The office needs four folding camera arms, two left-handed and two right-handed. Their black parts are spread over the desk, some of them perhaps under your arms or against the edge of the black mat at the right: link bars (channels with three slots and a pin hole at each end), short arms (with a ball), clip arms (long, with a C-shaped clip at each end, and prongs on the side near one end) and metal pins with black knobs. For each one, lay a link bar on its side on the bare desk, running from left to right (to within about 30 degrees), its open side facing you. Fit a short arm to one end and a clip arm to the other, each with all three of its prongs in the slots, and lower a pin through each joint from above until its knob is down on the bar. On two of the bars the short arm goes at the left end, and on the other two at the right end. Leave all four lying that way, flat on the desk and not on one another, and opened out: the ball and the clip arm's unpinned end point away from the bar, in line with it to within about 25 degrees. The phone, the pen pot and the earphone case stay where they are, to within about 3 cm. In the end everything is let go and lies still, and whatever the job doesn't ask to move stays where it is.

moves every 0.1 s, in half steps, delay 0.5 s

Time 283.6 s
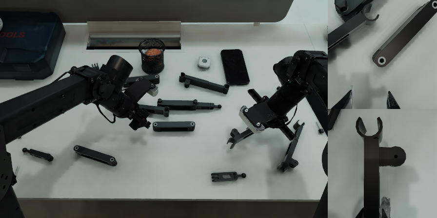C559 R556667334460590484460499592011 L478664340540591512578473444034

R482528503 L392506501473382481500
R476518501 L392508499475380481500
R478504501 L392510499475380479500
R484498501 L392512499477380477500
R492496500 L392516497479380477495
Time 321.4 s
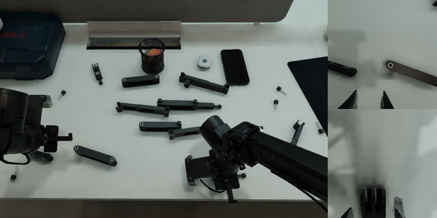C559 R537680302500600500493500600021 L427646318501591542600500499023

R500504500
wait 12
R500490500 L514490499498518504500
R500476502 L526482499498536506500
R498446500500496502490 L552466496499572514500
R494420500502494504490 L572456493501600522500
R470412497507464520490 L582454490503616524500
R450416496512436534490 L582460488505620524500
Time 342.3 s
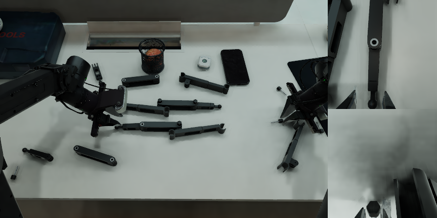C559 R592680348463593494518501402012 L466668343560580499498500400026

R500450496
R500464496
R500478498
R500486500
R500488500
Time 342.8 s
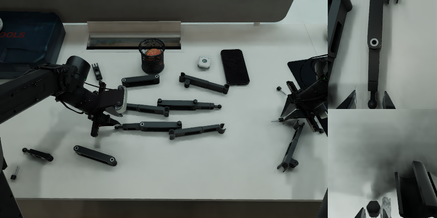C559 R591677348464593493518500402012 L466668343560580499498500400026

R500488500
R500490500
R500494500
R500496502
hold
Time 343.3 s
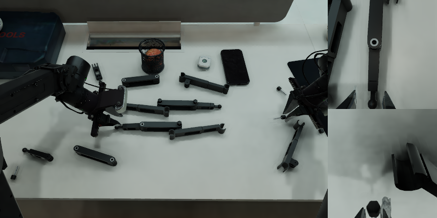C559 R591674348464593493518500402012 L466668343560580499498500400026

hold
hold
hold
R482494499508488498490 L489492482503504512500
R466488498514478491490 L478486467503510526500
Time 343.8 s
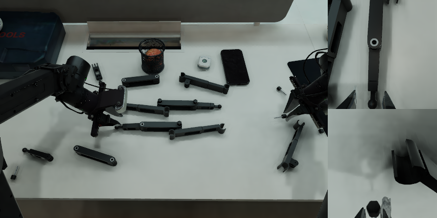C559 R591672348464593494518500402012 L466668343560580499498500400026

R426474497531454481490 L449486428506520554507
R398468495545436472490 L423490399509530576507
R376464496557424469490 L415504396510534580505
R374468500563422469490 L416520406512534578500
R372472502567424469490 L439520443506522552500
R370474504569424469490 L465510478505510528500
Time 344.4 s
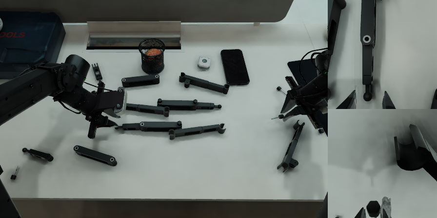C559 R584670346469595496531506405012 L463665337547588498491503400029

R366476506571428471490 L482506499503502512500
R364478506573430475490 L490504500502500508500
R362480506575436479490 L492502502500500506500
R360480506575440483490 L492502502
R362482506571448487490 L492504500
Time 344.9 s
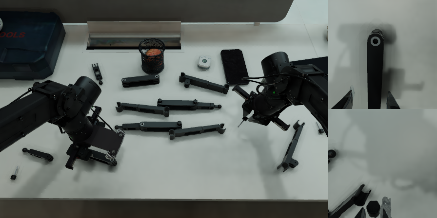C559 R551662340484595527584528453012 L449666318504600499469500405033

R368484506570454491490 L492504500
R376488506566460495490 L494504500
R380492501562464499490 L496504498
R394490503556472503490 L498502498
R406490500550478506490
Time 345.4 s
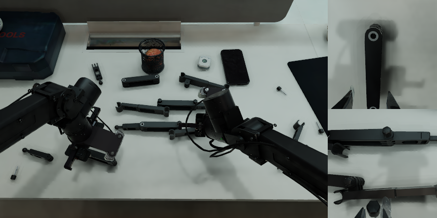C559 R517661336472574561596521518012 L448666319502600500469501405033

R444486505536488506490
R474484505520496505490
R494484508512502503490
R500492508506502502490
R500494506
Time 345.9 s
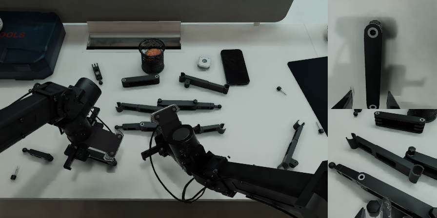C559 R490663334452545575585504552012 L448666319500600500469500405033

R500496506
R498496506
R498496506
R500496504
R500496502
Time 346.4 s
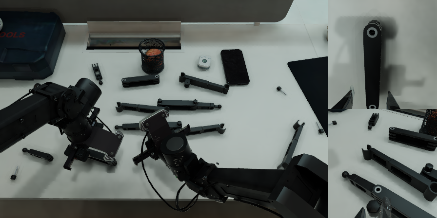C559 R487662334450539577584500554012 L448666319500600500468500405033

hold
hold
hold
hold
R494500508 L494488500504484498500
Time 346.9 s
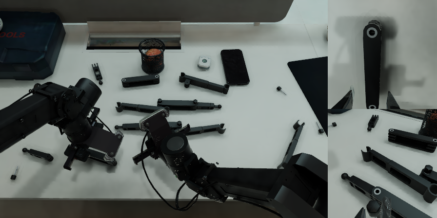C559 R486661334450538578584501554012 L448666319500600500468500405033

R489498517 L486478501508466498500
R480494535 L472458501516428491500
R472496545 L460446502519400487500
R477506533 L456444502523384481500
R485514521 L456448502523380479500
R492520508 L458454504523380473500
R494518502 L456458506525380471500
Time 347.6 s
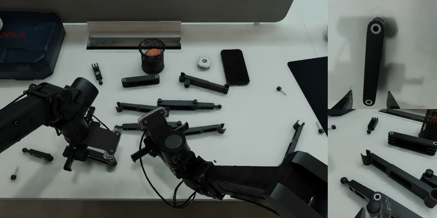C559 R484660338450537578584500554012 L445662318502600505489505401033

R496508500 L456466506524382465500
L456468508526384463500
L466476510523406467500
L474482511519428473500
L486490509511460483500
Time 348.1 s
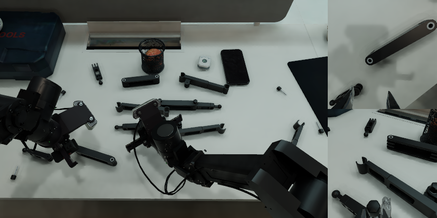C559 R481664343451538578585500553013 L434651317503597526574515435033

L494492508508482492500
L498494510506494498500
L498494510
L500494508
L500494508
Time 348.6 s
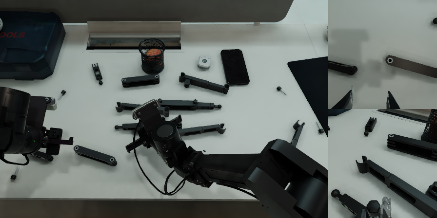C559 R481664343450538578584500554013 L427647317501592540600501497033

L500496506
L498496504
hold
hold
hold
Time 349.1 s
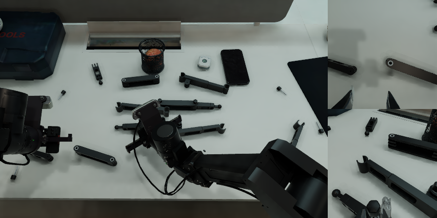C559 R481664343450538578584500554013 L427647318501591541600500499033

hold
R498500498
R498508498
R498516500
R498524498
R500524498
R500516498
R500508498
hold
